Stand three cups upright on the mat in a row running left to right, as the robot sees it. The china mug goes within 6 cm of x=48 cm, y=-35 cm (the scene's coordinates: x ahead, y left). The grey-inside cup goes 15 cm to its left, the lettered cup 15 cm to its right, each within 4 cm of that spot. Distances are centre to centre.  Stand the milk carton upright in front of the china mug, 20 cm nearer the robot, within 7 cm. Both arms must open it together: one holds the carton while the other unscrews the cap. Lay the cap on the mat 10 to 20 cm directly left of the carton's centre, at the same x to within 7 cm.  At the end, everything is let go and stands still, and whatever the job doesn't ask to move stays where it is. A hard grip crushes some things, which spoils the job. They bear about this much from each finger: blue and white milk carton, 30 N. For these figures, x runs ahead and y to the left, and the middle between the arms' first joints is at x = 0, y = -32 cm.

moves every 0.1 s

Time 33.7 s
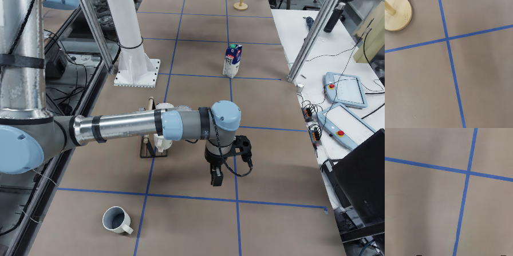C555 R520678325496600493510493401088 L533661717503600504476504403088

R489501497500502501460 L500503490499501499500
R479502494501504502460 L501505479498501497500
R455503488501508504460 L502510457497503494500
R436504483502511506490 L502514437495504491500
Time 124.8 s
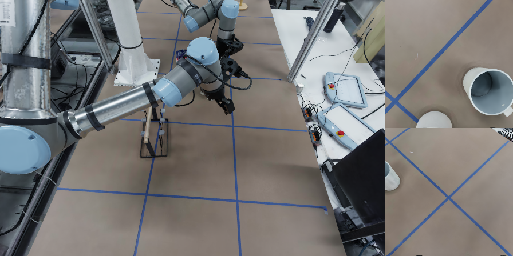C555 R529654384526594523566500425087 L540685490496600499424496436077

L501439595500500500514
L500445601500500500509
L500451605
L500456608
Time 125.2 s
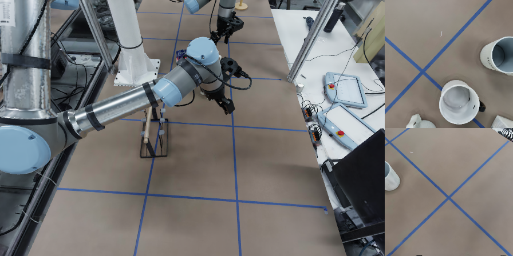C555 R529654384526594523566500425087 L540671513496600499424496436088

L500459609
L500462610
L500464611
L500466606
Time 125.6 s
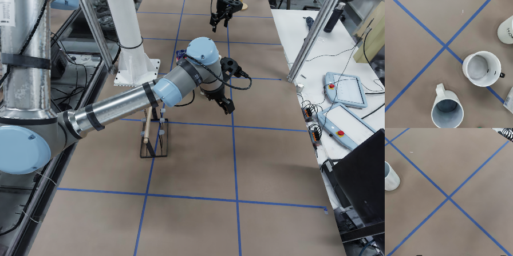C555 R529654384526594523566500425087 L541662539496600499424496436088

L500468600
L500473582
L500478566
L499485544
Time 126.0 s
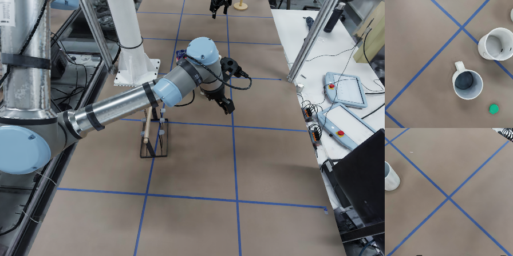C555 R529654384526594523566500425087 L541656560496600499424496436088

L499491527
L499495514
L499497507
L499499503
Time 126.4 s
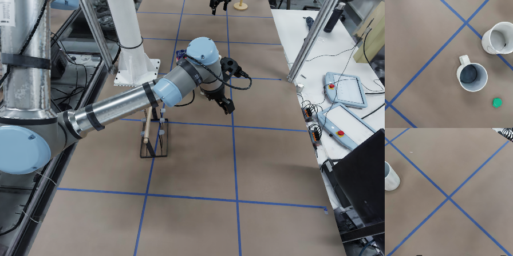C555 R529654384526594523566500425087 L541654565496600499424496436088

hold
hold
hold
hold
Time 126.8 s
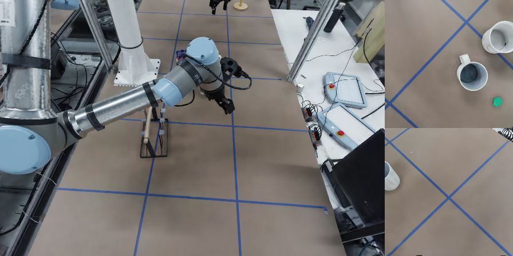C555 R529654384526594523566500425087 L541654566496600499424496436088

hold
hold
hold
hold
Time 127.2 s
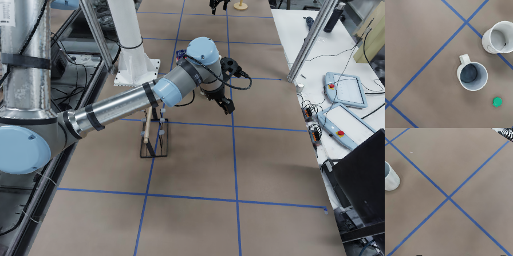C555 R529654384526594523566500425087 L541654566496600499424496435088

hold
hold
hold
hold
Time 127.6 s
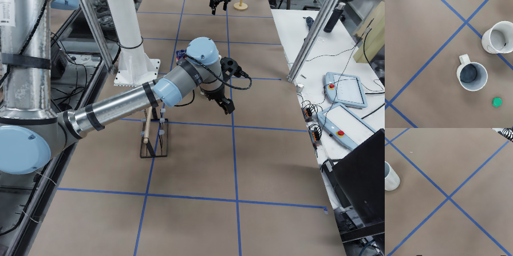C555 R529654384526594523566500425087 L541654565496600499424496435088

hold
hold
hold
hold
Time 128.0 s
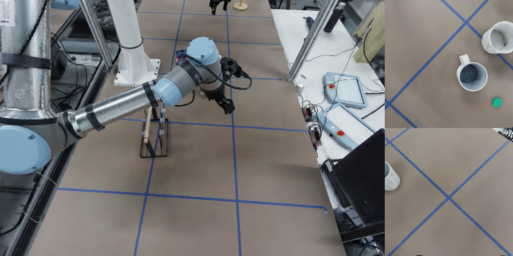C555 R529654384526594523566500425087 L541654565496600499424496436088

done
